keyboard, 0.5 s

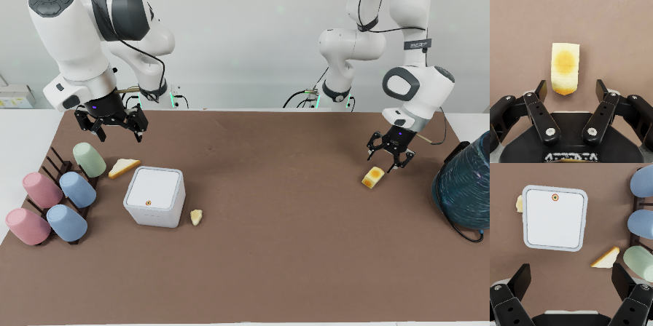R -291 572 489, 2 100 1, -100 2 2, 88. L 490 825 611, -25 93 -27, -73 0 68, 73. Camera 879, 2 80 59, 100 -3 0

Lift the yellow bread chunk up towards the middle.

R> d30 f6 w11 k2 q6 l2 L> a1 f4
